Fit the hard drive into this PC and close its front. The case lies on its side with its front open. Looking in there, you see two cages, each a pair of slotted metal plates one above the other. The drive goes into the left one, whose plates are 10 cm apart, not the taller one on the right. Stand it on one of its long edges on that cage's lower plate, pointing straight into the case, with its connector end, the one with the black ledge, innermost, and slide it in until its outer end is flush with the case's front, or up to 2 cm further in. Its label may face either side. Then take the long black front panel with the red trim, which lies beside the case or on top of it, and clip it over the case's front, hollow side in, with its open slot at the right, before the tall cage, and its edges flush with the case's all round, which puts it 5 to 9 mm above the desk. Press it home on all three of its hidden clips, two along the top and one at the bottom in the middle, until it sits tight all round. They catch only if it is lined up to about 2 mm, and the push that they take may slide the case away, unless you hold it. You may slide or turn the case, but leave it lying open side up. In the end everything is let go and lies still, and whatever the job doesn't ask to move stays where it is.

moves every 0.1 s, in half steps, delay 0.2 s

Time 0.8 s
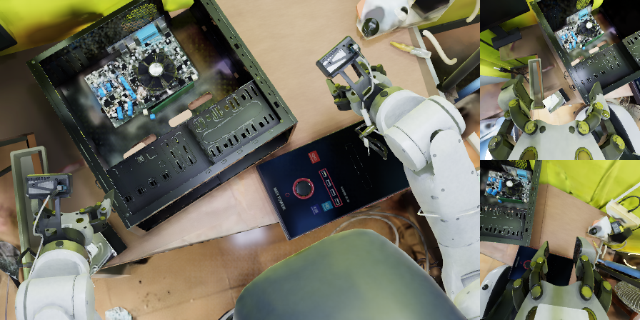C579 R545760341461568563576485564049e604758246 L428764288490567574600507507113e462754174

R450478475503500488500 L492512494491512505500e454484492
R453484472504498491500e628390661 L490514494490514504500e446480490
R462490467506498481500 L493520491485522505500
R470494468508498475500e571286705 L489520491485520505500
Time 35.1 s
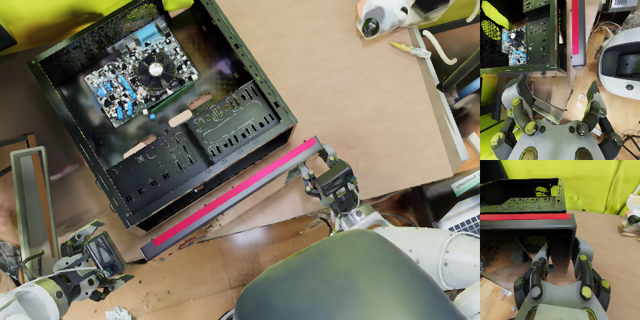C579 R534795313445510583583501556042e632743251 L447773264548569554552527419103e413701156

R494506510
R493504512
R491504511
R494504510
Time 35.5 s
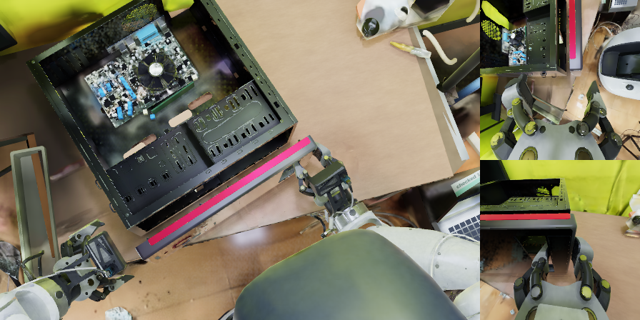C579 R532797314445509583583501556042e630745249 L447773264548569554552527419103e413701156

R494502508
R495498507
R496494505
R498494504
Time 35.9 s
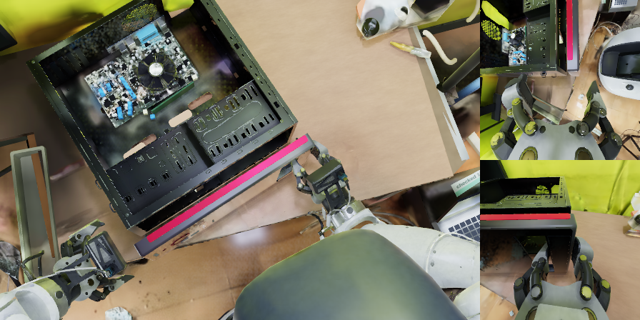C579 R531799315445508583583501555042e628746249 L447773264548569554552527419103e413701156

R498494504
R498494504
R498494504
R498496504
R499496502
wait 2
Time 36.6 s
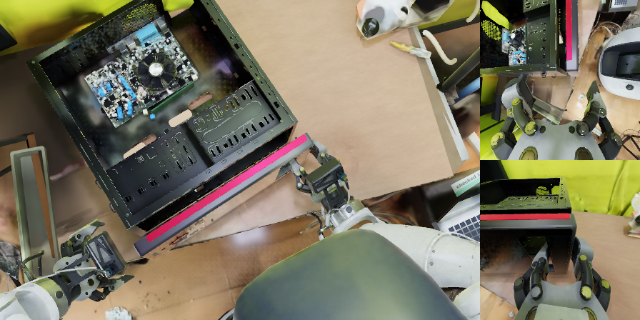C579 R531798316445508583583502555042e628747249 L447773264548569554552527419103e413701156

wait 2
R499500502 L507502505498498504500
R498502504 L513504510498498506500
R496502509503502499490 L534504523494498510500
R493504512 L547506532489496515500
R491504511 L563500541491496518500
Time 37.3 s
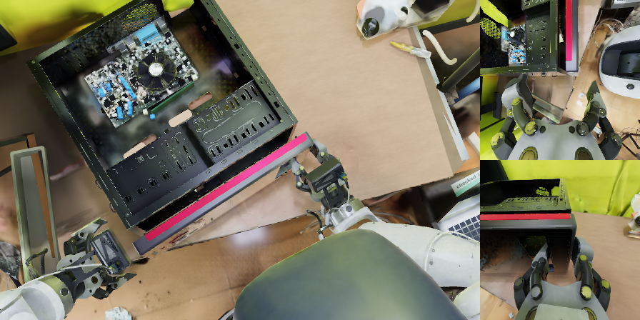C579 R531798316445507583583501555042e627747249 L448774265544572553552527419103e413704157

R492504510 L564502544490494520500
R492504508 L558500539491496516500
R493504506 L558506539489498515500
R493504506 L556514543489496517500
